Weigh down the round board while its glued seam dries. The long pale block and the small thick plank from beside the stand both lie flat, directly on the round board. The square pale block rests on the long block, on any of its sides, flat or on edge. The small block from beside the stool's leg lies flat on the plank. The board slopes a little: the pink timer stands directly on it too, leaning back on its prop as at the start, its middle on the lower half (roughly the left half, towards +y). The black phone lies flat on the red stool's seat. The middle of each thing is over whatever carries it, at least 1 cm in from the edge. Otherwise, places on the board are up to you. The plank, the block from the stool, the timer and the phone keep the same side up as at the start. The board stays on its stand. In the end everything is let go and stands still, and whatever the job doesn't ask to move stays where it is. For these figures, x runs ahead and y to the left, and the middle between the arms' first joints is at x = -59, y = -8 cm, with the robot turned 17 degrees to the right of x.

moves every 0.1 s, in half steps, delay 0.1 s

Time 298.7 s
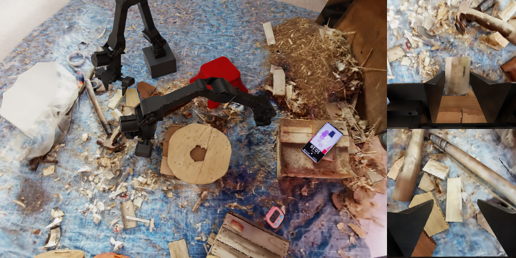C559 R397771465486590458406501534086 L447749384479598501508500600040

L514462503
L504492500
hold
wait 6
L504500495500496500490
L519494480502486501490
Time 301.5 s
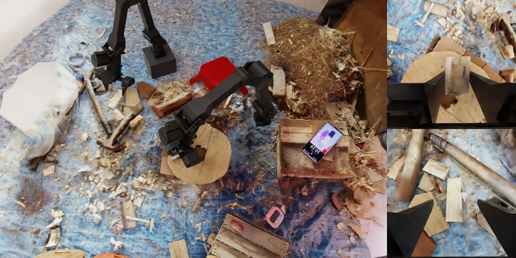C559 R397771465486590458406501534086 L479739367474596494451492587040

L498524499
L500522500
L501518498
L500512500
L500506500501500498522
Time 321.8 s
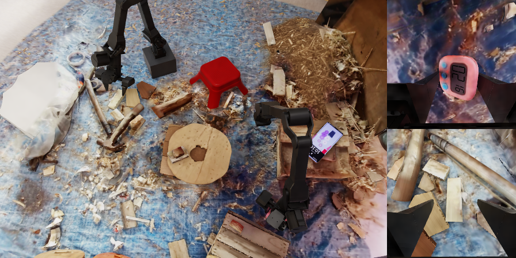C559 R397771465486590458406501534086 L575784317491599489424500565060

L500500500500500500460
L499502502502500501460
L500500500500500500460
L500490500
L499480502
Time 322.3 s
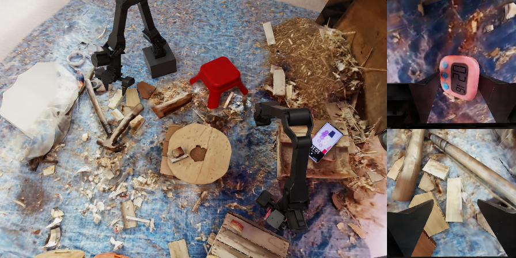C559 R397771465486590458406501534086 L575784317491599489424500565060

L501474503
L503470499
L502470501
L500470504
L502470505
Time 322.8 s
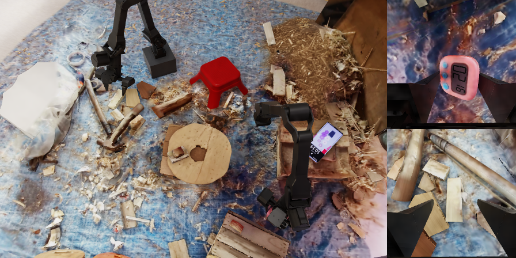C559 R397771465486590458406501534086 L575778317491599490424500565060

L502470505
L503470503
L503470503
L503470503
L503468503
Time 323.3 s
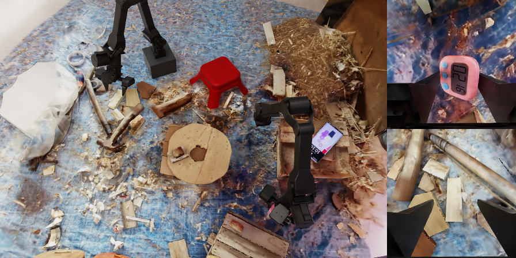C559 R397771465486590458406501534086 L576771318491599490424500565060

L503470503
L503472503
L502482501
L501490498
L499496497
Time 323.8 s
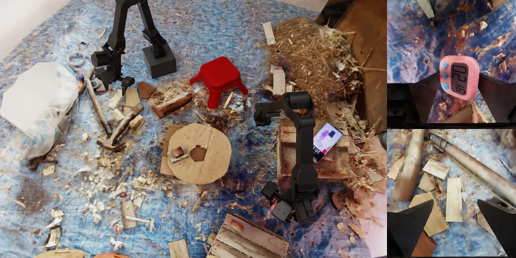C559 R397771465486590458406501534086 L576765319491599490424500565060

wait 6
L489496500
L458486502500504500490
L416470509502510501490
L381456516501514503490
L358446530501516503490
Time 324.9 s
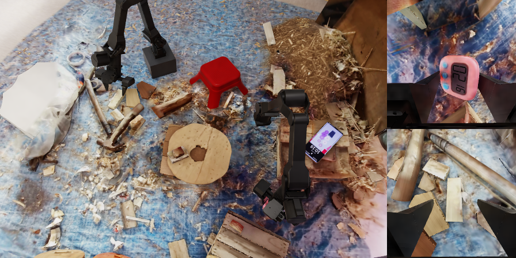C559 R397771465486590458406501534086 L565761320490599490427499569060

L341438549499518502490
L337434570501520503490
L345436588501520503490
L363440597501518503490
L387446601501516503490
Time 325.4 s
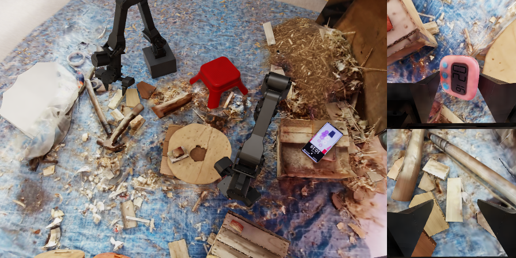C559 R397771465486590458406501534086 L523744339486599493441497581060

L413454592501514503490
L440466573502510501490
L466480546502506501490
L489492517
hold
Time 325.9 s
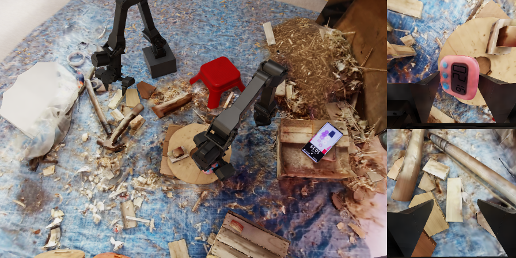C559 R397771465486590458406501534086 L509736354485599495447496585060

hold
hold
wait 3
L500510500
L500520500
L500526500
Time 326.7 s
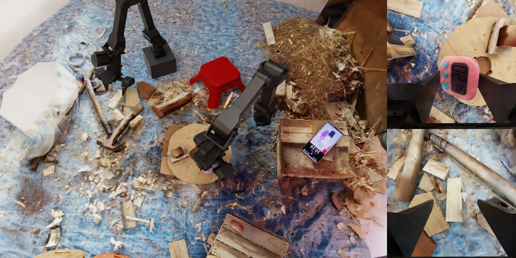C559 R397771465486590458406501534086 L509737354485599495447496585060

L500526500
L498528499
L498528499
L500526500
L500524500
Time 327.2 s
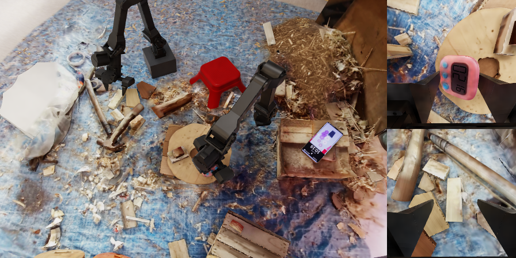C559 R397771465486590458406501534086 L509744354485599495447496585060

L500518500
L500512500
L499506502502500501520
L500502500502500501520
L501502498500500500519
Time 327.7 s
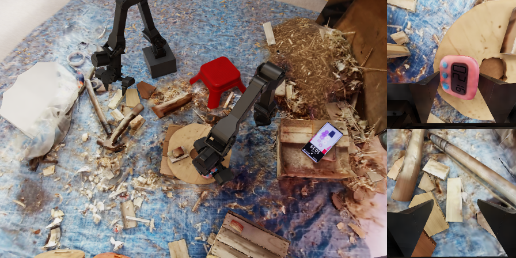C559 R397771465486590458406501534086 L509747354485599496447496585079

L500502500
hold
hold
L500490500
L500480500
L497472501
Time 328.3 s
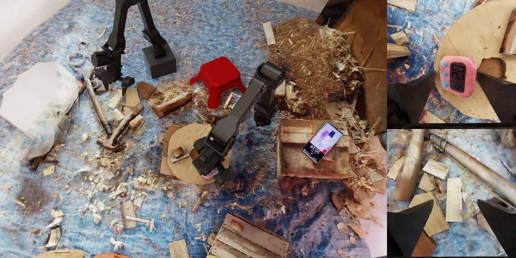C559 R397771465486590458406501534086 L509746354485599496447496585079

L499470502
L500468500
L500470500
L500470500500500500506
L502472501500500500506
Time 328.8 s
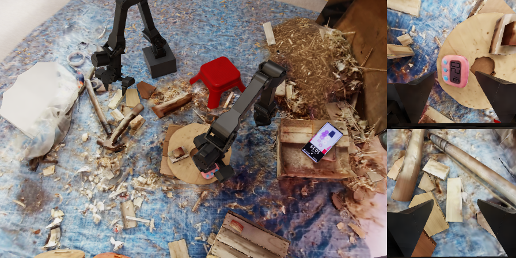C559 R397771465486590458406501534086 L509739354485599496448496585081

L500468500
L500470500
L500470500
L500470500
L500480500
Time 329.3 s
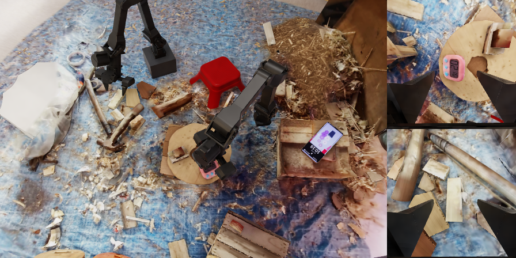C559 R397771465486590458406501534086 L509732353485599496447496585086

L500492500
hold
hold
L506500496
L518500488498498499500
L538502475497498497500
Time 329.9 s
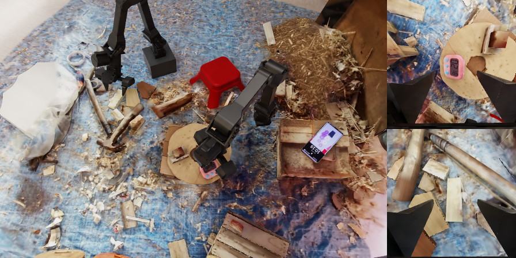C559 R397771465486590458406501534086 L510731353485599496447496585086

L560504464496496494500
L582508458497496492500
L603506456497494490500
L620506456498494488500
L634506462499494487500
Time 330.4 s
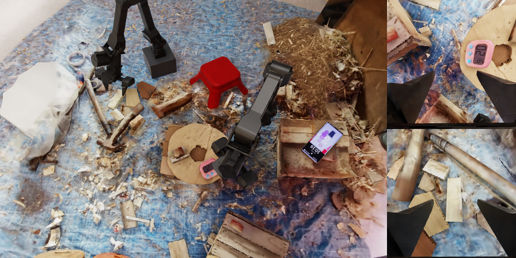C559 R397771465486590458406501534086 L529732343490599493444500583086

L650510473501494487500
L658510485503492486500
L663510502505492487500
L665508520507492488500
L663508539509492489500
